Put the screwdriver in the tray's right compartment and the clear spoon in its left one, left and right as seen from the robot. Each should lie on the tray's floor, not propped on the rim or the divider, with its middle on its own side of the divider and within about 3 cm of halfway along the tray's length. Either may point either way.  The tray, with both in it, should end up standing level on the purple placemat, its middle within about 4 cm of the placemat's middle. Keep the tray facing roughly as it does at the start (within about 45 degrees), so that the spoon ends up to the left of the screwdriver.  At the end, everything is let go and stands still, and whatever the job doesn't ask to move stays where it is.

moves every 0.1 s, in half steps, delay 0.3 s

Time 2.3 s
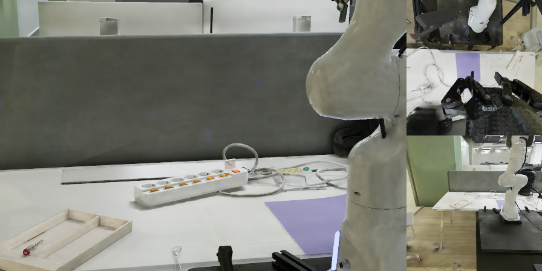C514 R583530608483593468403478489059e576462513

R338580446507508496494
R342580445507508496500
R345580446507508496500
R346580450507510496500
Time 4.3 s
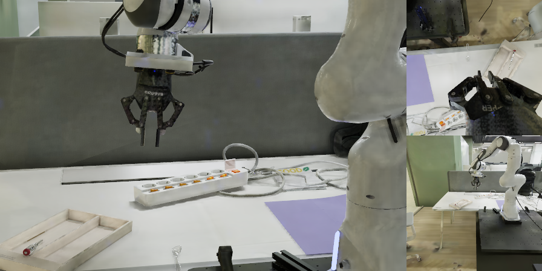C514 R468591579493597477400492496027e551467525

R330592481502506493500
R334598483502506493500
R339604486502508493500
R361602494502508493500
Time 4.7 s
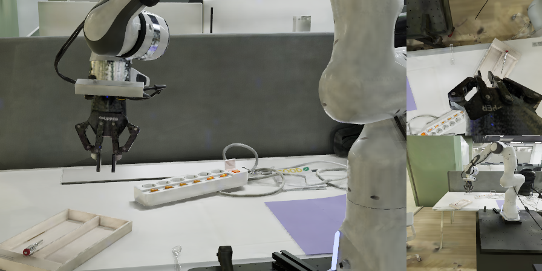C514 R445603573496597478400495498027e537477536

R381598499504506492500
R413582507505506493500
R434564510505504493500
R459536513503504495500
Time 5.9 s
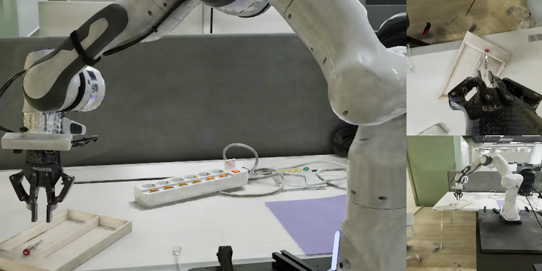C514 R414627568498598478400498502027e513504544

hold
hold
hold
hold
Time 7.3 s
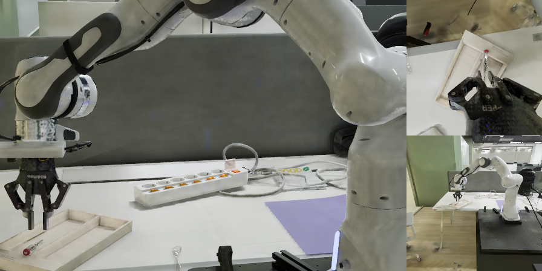C514 R412633566501598478400502500027e510509544

R487518503
R490518500
R491514502
R491512502
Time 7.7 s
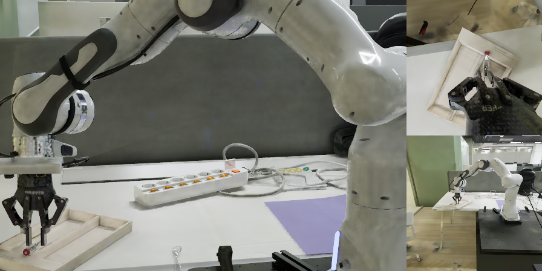C514 R411639564502597477400502500027e508514544

R491508502
R493506504
R493506504
R493506504
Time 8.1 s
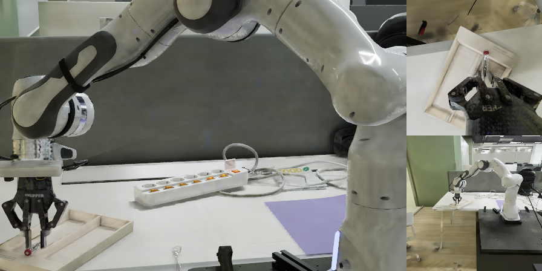C514 R411641564502597477400502500027e507515544

R494506502
R496504501
hold
hold
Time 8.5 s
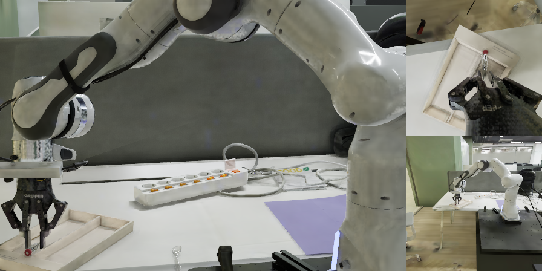C514 R411641564501597478400501500027e507516544

hold
hold
R502498499499502498473
R502498499499502498473
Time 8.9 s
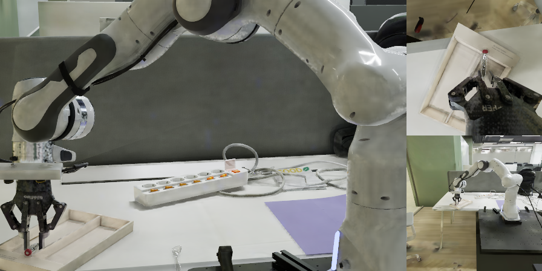C514 R410642565500598478400500499027e507516544

R502498499499502498477
R500498497499502498488
R500498497499502498488
R500498497499502498488
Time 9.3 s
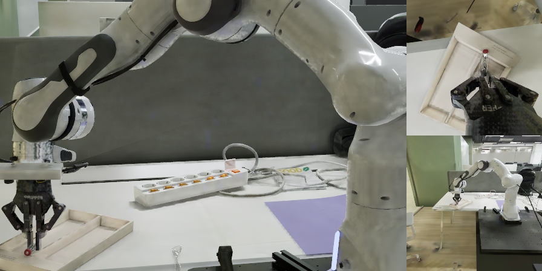C514 R410642565500598478400500499013e507516544

hold
hold
hold
hold
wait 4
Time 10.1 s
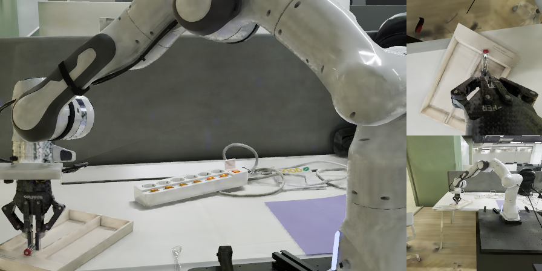C514 R410642564500598478400500499012e507516544

hold
R503480503
R502460506
R520438512504508499490
R542420517509516498490
R588430519519538495490
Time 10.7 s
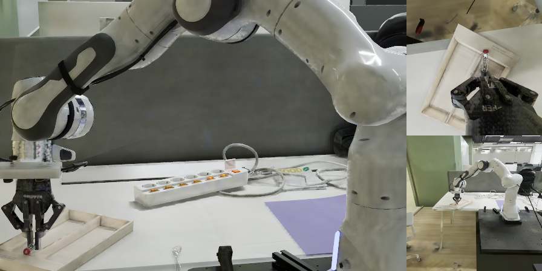C514 R410641565500597478400500500012e507515544

R628446517528558493490
R638474511533564493490
R639492503533560493490
R610508493525542495490
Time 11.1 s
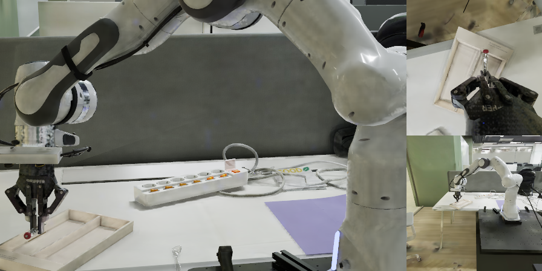C514 R413633569499598483401501512012e510508542

R584520489517526499490
R555514491510512500490
R536508494508504501490
R523498497507498502490
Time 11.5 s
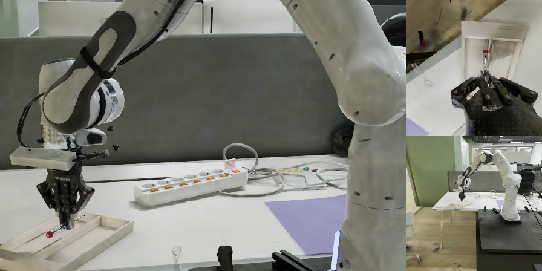C514 R428633571500600496409502541012e513496535

R517492496507496502490
R516492495504496502490
R515492493504496502490
R515494493
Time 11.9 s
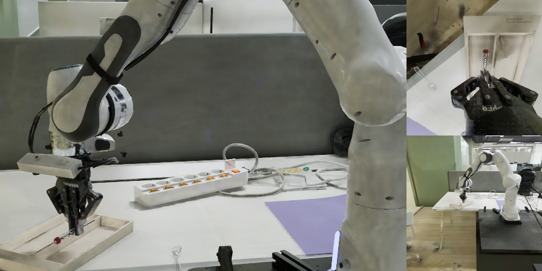C514 R432635571501600498411502545012e514495534

R512496493
R506498495
R502500496
R497502497
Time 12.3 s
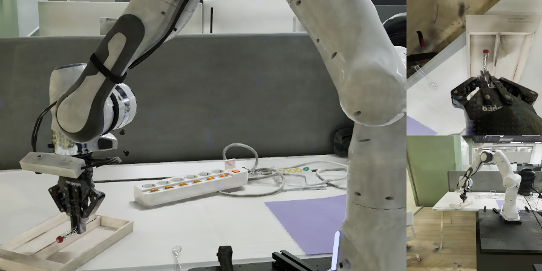C514 R433635571500600500410500544012e515493534

R496502498
R496502501
R497502503
R497502503
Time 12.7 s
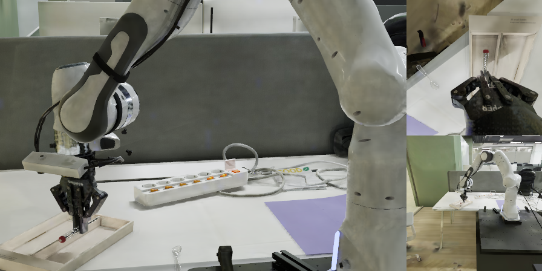C514 R434634570500600500410500544012e516492533

R497502503
R497502503
R497502503
R497502503
R497502503
R496502501
R496502501
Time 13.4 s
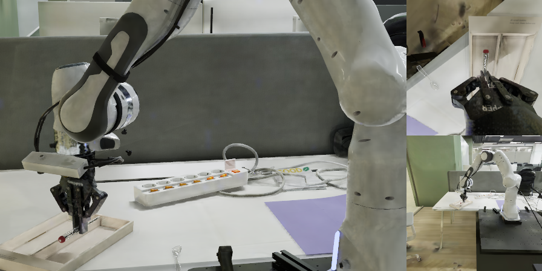C514 R434634570500600500410500544012e516492533

R498520501
R501536502500498500490
R501548502
R501556502
R500548503
R497536505
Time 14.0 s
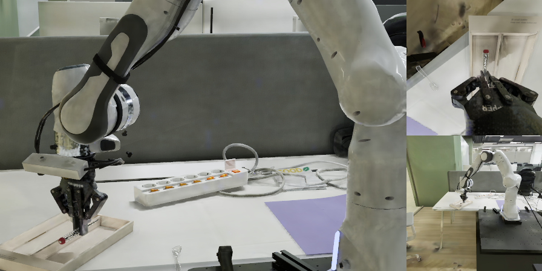C514 R434636570500600499410500544012e515493534

R495524507
R495518507
R495512507
R498510507
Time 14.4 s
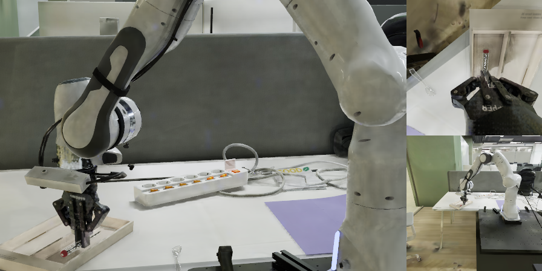C514 R435642569500600499410500544012e513497535

R498508507
R498506507
R498506507
R498506507
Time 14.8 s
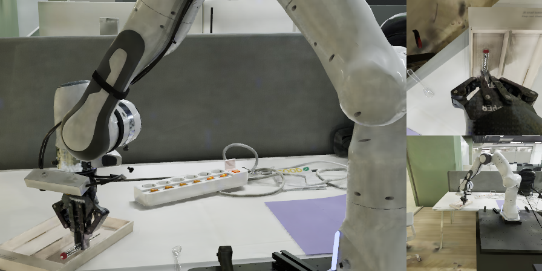C514 R434643569500600499410500544012e512498535

R499506506
R499504506
R500502503
hold
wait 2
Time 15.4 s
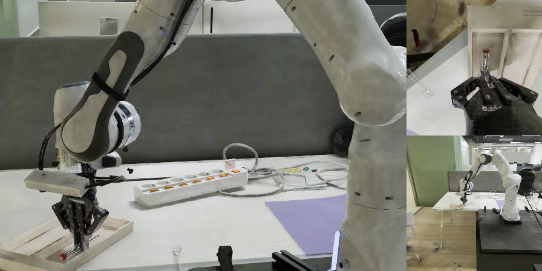C514 R434644570500600499410500544012e512498536

hold
hold
hold
R502500499502500499515
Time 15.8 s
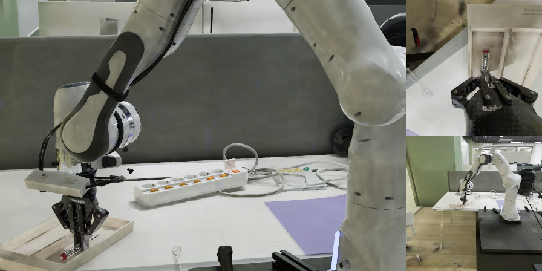C514 R434644570500600499410500543012e512498536

R502500499502500499515
R502500499502500499514
R500500497500500500505
hold
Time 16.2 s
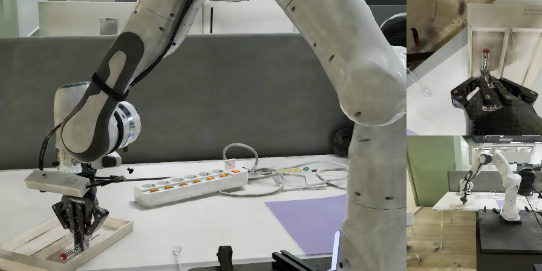C514 R434644570500600500410500543017e512498536

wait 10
R500480500
R500460500
R512422498
R523390494
R580384481497486497500
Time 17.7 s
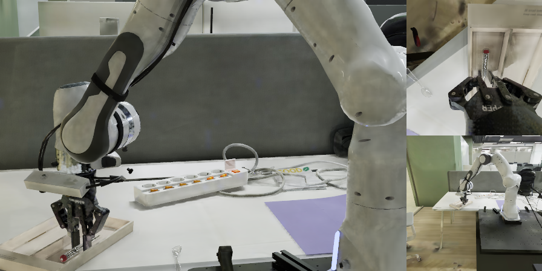C514 R434644570500600500410500543026e512498535

R633390467497470497500
R681418456496460495500
R707442450497456497500
R710468448499454498500
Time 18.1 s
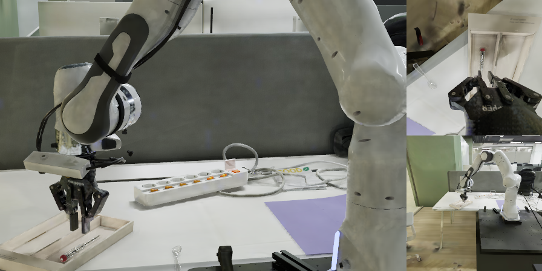C514 R435632571498600501408498540026e518490533

R706486446498452501500
R677508451498454501500
R648522457500456503500
R606528468501464502500
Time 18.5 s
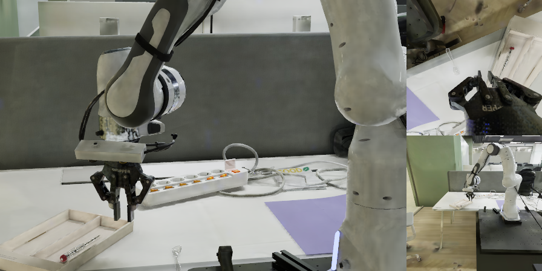C514 R462626566501600500402501520026e531477529

R571530476501470502500
R537516485501478502500
R518506493501486502500
R507500499501492502500
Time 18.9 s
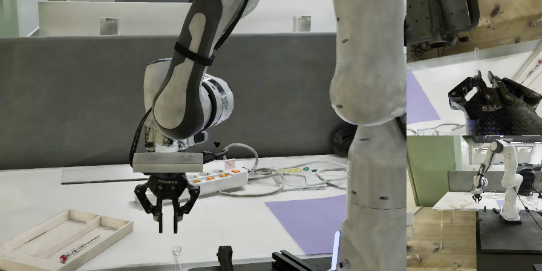C514 R483631561501600499400501501026e539472528

R503498503500494500500
R503498503
R503498503
hold
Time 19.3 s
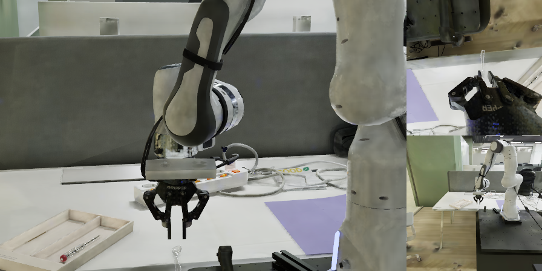C514 R486633559500600500400500496026e539472528

hold
hold
hold
hold
